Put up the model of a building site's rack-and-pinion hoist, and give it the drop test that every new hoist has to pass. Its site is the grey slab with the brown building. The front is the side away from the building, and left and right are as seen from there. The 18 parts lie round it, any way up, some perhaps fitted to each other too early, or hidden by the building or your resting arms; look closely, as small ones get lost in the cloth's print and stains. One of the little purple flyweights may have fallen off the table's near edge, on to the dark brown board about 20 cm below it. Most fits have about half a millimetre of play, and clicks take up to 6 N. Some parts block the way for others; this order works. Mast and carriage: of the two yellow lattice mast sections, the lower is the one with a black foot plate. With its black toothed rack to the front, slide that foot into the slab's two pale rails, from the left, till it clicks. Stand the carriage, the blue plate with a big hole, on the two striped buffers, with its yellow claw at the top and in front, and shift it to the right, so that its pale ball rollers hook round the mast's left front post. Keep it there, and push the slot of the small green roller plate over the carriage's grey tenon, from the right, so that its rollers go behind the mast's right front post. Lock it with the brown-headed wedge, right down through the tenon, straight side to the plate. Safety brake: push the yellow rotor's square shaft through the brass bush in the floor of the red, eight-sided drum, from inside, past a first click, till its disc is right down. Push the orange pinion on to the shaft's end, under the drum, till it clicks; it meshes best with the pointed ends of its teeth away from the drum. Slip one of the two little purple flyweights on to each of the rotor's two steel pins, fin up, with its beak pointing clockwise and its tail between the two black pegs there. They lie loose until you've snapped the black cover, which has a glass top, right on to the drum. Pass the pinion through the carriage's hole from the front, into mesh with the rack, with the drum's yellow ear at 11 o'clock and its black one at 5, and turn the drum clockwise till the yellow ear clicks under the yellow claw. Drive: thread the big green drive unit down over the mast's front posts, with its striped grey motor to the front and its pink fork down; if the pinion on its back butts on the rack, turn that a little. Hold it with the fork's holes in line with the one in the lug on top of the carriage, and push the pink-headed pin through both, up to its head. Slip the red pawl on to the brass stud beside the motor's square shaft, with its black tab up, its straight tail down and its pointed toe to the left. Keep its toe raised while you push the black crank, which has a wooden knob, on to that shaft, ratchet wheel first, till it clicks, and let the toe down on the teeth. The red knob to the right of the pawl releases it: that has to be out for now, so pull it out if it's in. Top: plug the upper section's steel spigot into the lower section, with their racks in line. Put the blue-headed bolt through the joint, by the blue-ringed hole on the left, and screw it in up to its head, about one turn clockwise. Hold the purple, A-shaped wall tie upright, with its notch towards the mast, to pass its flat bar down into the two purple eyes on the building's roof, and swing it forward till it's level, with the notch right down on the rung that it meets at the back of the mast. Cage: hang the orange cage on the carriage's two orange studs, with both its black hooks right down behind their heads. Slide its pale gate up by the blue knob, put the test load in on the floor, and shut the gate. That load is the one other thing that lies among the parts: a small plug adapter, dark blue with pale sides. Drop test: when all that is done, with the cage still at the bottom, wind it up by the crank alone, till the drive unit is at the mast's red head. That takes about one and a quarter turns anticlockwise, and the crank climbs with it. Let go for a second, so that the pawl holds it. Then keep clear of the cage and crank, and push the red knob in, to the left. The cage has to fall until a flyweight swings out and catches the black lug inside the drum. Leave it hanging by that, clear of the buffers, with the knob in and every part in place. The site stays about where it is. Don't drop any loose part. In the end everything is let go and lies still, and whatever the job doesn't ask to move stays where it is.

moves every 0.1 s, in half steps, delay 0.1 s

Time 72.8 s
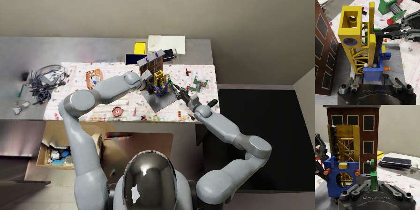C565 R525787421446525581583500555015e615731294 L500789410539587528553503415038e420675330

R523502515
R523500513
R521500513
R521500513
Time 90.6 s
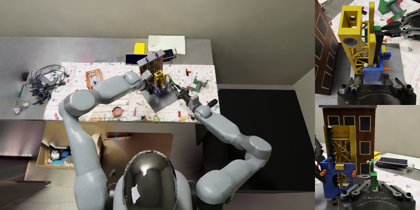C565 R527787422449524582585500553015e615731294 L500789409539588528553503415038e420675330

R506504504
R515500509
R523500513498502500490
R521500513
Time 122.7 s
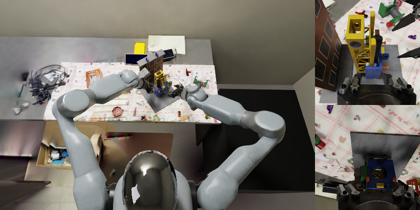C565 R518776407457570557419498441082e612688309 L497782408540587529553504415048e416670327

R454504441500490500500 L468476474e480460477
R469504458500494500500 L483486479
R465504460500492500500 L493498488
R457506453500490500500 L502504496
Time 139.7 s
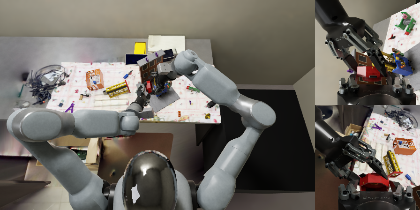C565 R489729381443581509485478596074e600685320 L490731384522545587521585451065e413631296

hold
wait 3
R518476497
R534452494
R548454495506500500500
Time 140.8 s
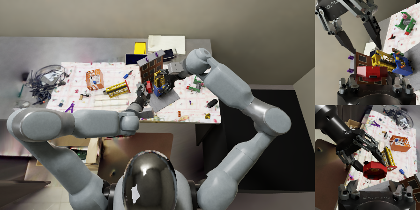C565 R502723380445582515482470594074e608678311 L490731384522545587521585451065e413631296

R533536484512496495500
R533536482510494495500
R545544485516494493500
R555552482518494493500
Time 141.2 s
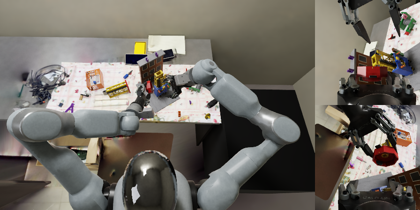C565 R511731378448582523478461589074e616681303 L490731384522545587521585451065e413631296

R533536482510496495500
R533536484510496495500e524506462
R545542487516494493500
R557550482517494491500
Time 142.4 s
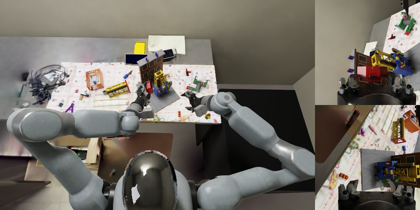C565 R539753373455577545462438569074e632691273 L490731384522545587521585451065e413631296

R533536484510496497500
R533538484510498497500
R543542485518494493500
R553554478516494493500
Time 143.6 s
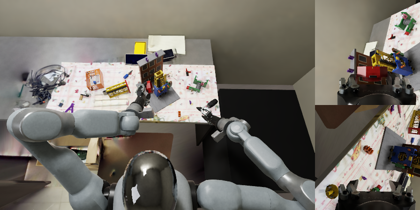C565 R565775366458564564448425540074e635695243 L490731384522545587521585451065e413631296

R539538485510498495500
R541540485508498495500
R547540489516496493500
R561554482514498493500
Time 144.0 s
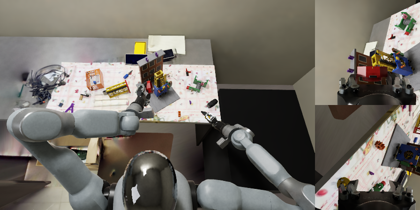C565 R573782364458558570443423530074e634695239 L490731384522545587521585451065e413631296

R543540485510498495500
R539532489508498495500
R534528492510498495500
R534530492508500495500
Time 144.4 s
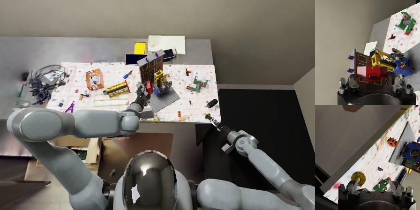C565 R582789362458553574440423521074e634694238 L490731384522545587521585451065e413631296

R523524490506498498500
R520518493
R516518495504500498500
R512514497
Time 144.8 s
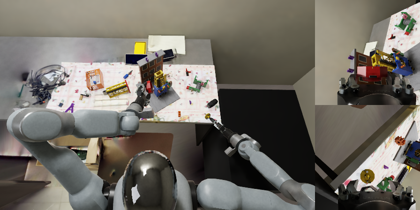C565 R587792361458550576439423517074e634694239 L490731384522545587521585451065e413631296

R512514493502498498500
R512512495504498498500
R512514495504498498500
R508510495
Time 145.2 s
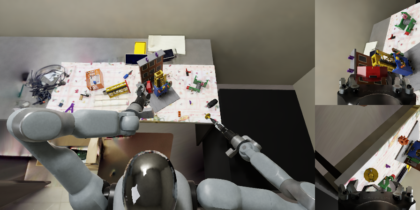C565 R589794360458548577438423514074e634694240 L490731384522545587521585451065e413631296

R506506498
hold
hold
hold
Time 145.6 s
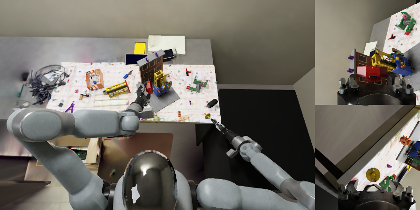C565 R590795360458548577437423514074e634694241 L490731384522545587521585451065e413631296

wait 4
R491508515500502498460
R484514525500504498460
R482516525500504498469
R489514517500502498488
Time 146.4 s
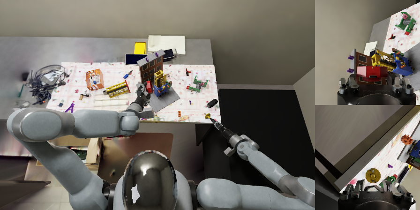C565 R588797364460548578437424514039e635694245 L490731384522545587521585451065e413631296

R491510513
R495510512
R495510512
R497508510
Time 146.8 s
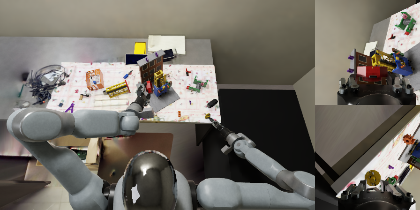C565 R586799367460548578436424514033e635695251 L490731384522545587521585451065e413631296

R497508510
R497508510
R496506506
R500504504
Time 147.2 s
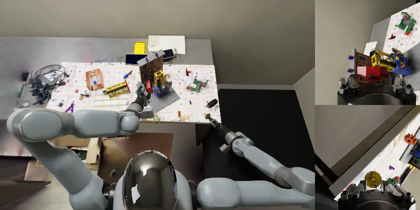C565 R585800369460549578436424515033e635696254 L490731384522545587521585451065e413631296

hold
hold
hold
R500500500500500500467
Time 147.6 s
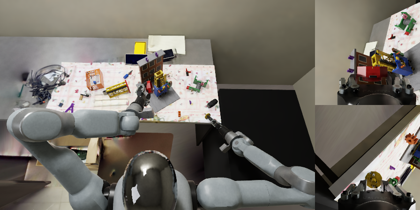C565 R585801369460549578436424515033e635696255 L490731384522545587521585451065e413631296

R500500500500500500467
R500500500500500500479
R500500500500500500491
R500500500500500500491
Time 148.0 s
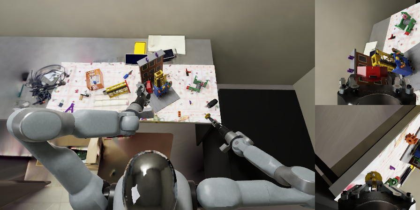C565 R585801369460549578436424515010e635696254 L490731384522545587521585451065e413631296

R500500500500500500491
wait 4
R494474500500498502491
R490450501502496502491
R461424513510482501491
R429416521516470501491
R421412525520466503491
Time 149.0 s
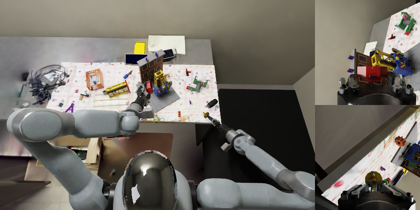C565 R579792369453546575436424507010e635695250 L490731384522545587521585451065e413631296

R423414521518464503491
R423416521518464501491
R425414523518466501491
R425418521518466503491
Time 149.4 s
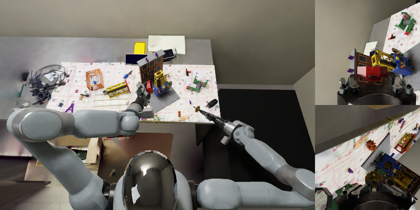C565 R562776372433537565439424480010e635695253 L490731384522545587521585451065e413631296

R425416523518466503491
R427420521518466501491
R425418521518466501491
R427422521518466501491
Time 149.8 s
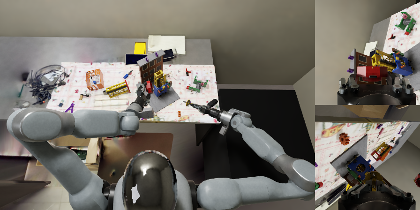C565 R546760375418529549448426457010e634695263 L490731384522545587521585451065e413631296

R425422521518464501491
R427428523518464501491
R427428523518466501491
R429432521518466501491
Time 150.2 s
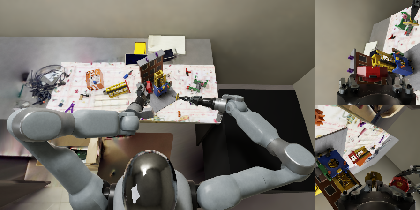C565 R529745378407523529464432436010e630694278 L490731384522545587521585451065e413631296

R427432521518466503491
R429438523516466501491
R429442523518466501491
R429442525518468503491e440494588
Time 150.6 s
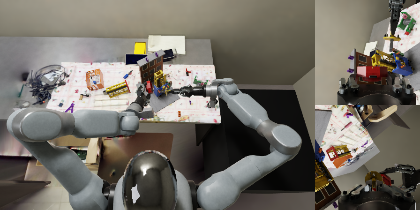C565 R513733381402519505484440421010e622691296 L490731384522545587521585451065e413631296

R429448525518468501491
R459470519510482501491
R491488513
R506496506
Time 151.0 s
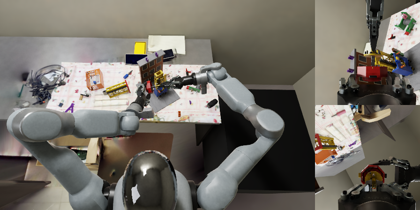C565 R502725383402519489499448415010e612690310 L490731384522545587521585451065e413631296

R502496502
R502496502
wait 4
R500498500514498501491
R500498500530494502491
R500498498534492504491
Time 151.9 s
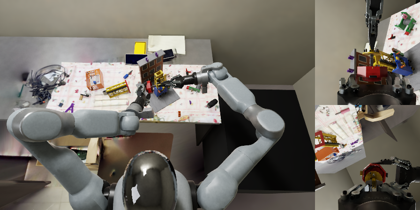C565 R502725384402519490500455411010e612690310 L490731384522545587521585451065e413631296

R498500500534492504491
R498502500534492504491
R498500500532492504491
R498500500532494504491
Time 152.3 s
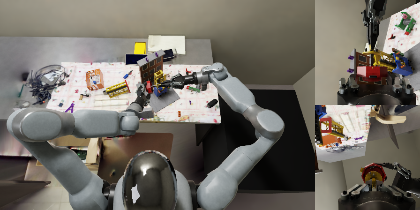C565 R502725384402519489507479402010e612691310 L490731384522545587521585451065e413631296

R498500500534494504491
R500500500534492504491
R500500500534492504491
R498500502534494502491
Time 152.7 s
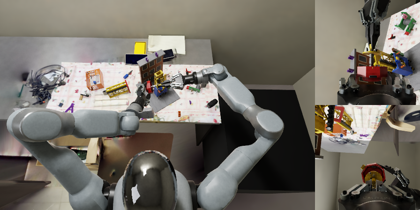C565 R503724383402519489512505401010e612692310 L490731384522545587521585451065e413631296

R496500500532494502491
R498498500518496503491
hold
hold
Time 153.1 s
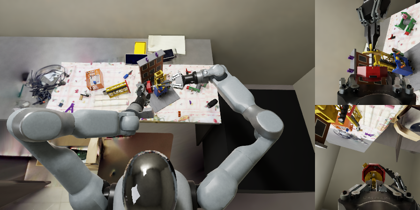C565 R503724383403519489516522404010e612693310 L490731384522545587521585451065e413631296

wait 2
R498500500486502499491
R498500500472506496491
R500502498466506494491
R500502496466506496491
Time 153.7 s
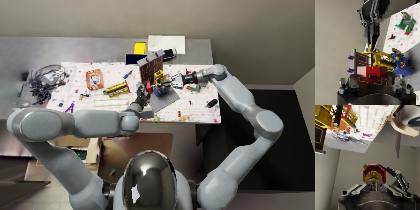C565 R502724384402519489513509401010e612692310 L490731384522545587521585451065e413631296

R500502498466506496491
R500502498466506494491
R500500498468506494491
R500500498468506496491
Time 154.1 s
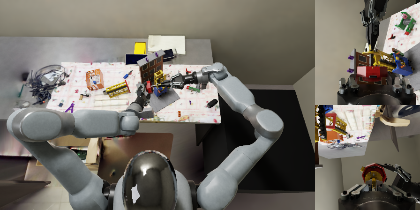C565 R502725384402519489508483402010e611691310 L490731384522545587521585451065e413631296

R500502498466506496491
R500504498466506496491
R498502498466506494491
R500502500466506494491
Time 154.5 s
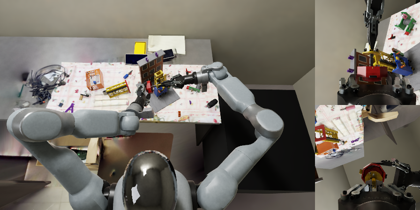C565 R502725384402519489503458409010e611690310 L490731384522545587521585451065e413631296

R500500500482504497491
hold
hold
hold
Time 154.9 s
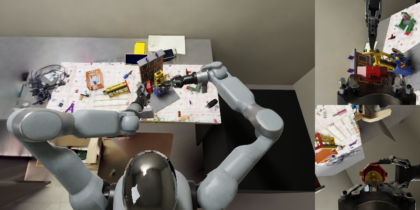C565 R502725384402519489500448414010e611690311 L490731384522545587521585451065e413631296

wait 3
R494500498
R488502497500498498491
R486502495
R490502499
R496502500
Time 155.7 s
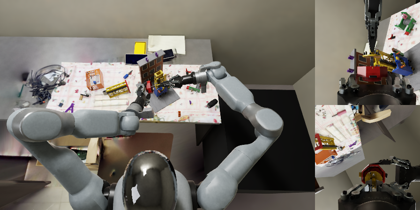C565 R501725384403520488500448415010e611689311 L490731384522545587521585451065e413631296

hold
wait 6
R494502498
R488504499
R486504497
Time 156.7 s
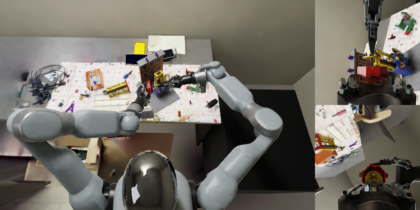C565 R500726384403520488500448415010e610689312 L490731384522545587521585451065e413631296

R486502497
R490500499
R496500498
hold
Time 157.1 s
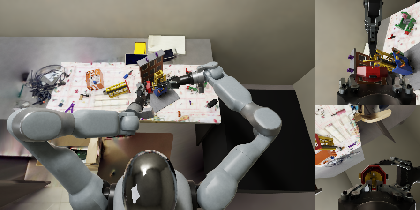C565 R498726383403520488500448415010e610690312 L489731384521545587521585451065e413631296

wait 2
R490502499
R482504499
R478506497
R478506497
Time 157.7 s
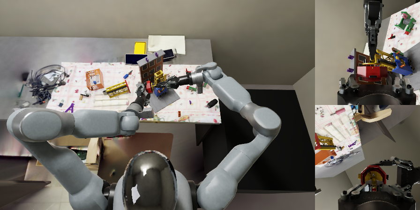C565 R496726383403520488500448415010e609690313 L489731384521545587521585451065e413631296

R484504499498500502491
R486504499
R486504497
R484502499
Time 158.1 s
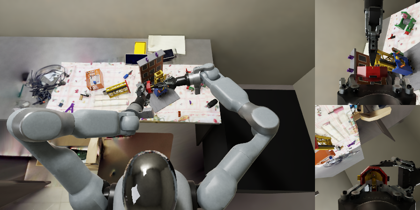C565 R493727383403519488500447415010e608691314 L489731384521545587521585451065e413631296

R484504499
R490502499
R492502499
R494500498 L504498500
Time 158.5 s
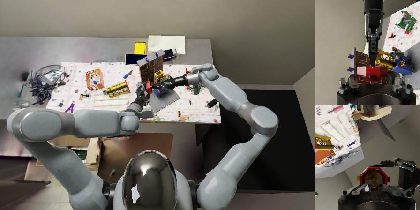C565 R491728383402519488500447415010e608691314 L489731384521545587521585451065e412631296

R494500498 L504498500
R494500498 L504500500
R494500498 L504500500
R494500498 L504498500
R494500498 L504498500
R494500496 L504498498
R494500496 L504498498
R494500498 L504498500
R494500498 L504498500
R494500498 L504498500
R498500498500500500514 L506498498
R500500500500500500508 L506498498
R500500500500500500505 L504498500
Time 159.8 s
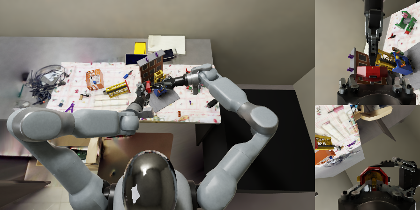C565 R491728383403519488500447415014e608691314 L489731384521545587522585451065e412631296

L496502500
L496502500
L496502500
L496502500
L496502500
L496502500
L496502500
hold
R512498501
R520496503
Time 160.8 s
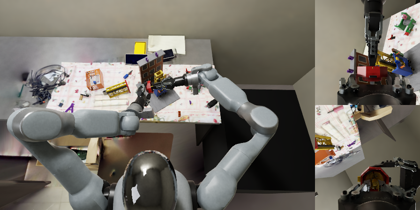C565 R491728383403519488500447415017e608691314 L490731384522545587522585451065e413631296

R524496506
R522496505
R520496503
R518498505
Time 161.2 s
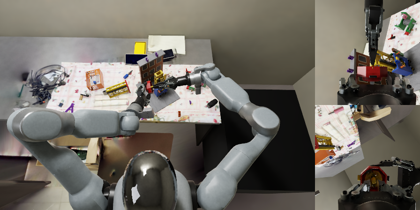C565 R494727383402519488501447415017e609691313 L490731384522545587522585451065e413631296

R516498505
R518498505
R514498503
R508500503
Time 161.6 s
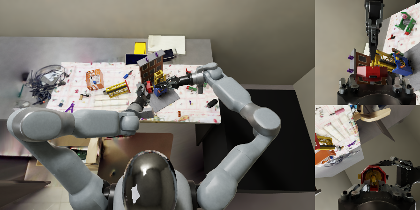C565 R497726383402519488500447415017e609690312 L490731384522545587522585451065e413631296

hold
hold
hold
R518526497505498490540
R534550494511494481540
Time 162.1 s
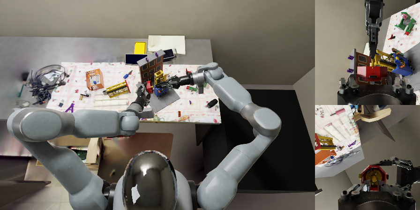C565 R498728383403520488500448415023e610690312 L490731384522545587522585451065e413631296

R542556495513494481534
R542558495515496481515
R540560493515496481506
R538558492513494481500
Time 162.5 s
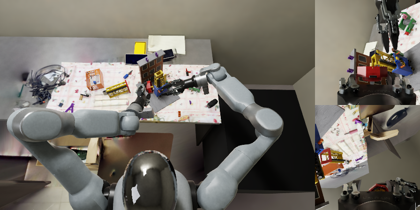C565 R506740382407536487497457410061e611689311 L490731384522545587522585451065e413631296

R538558492513494479500
R540556491513494479500
R538556492513494481500
R538558492513494481500
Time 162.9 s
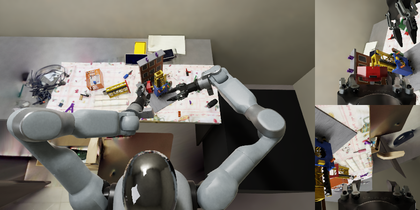C565 R514752380415551486495466406062e612687309 L490731384522545587522585451065e413631296

R538560492515494479500
R536558492515494479500
R535556490513494481500
R537558490513494481500
